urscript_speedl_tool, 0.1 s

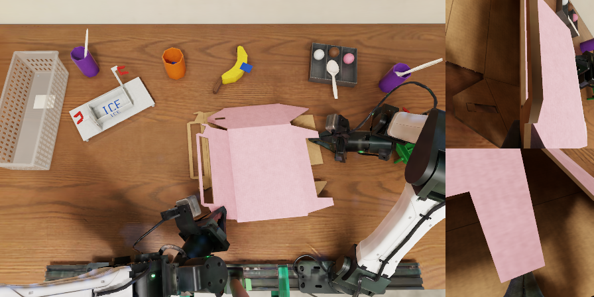R 259 772 296, -86 46 22, 26 2 97, 0. L 2 679 83, 45 47 76, 67 -74 7, 3. Camera 788, 1 94 33, 100 -1 0

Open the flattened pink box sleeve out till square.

speedl(in_tool([-0.001, -0.003, -0.003, 0.00, -0.03, 0.01]), a=5) # right
rq_move(255) # right
speedl(in_tool([0.000, 0.000, 0.000, 0.00, 0.00, 0.00]), a=5) # left
rq_move(255) # left
